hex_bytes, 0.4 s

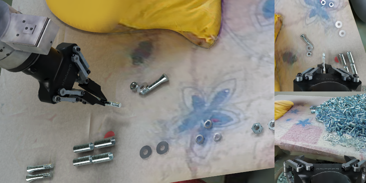R 106 600 183, -19 58 79, 98 3 21, 103. L -493 674 439, 1 100 0, -40 1 -92, 7. Camera 710, -47 74 48, 84 54 0

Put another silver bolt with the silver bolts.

80080080080080080000063F9967FE7FE7F368AF90
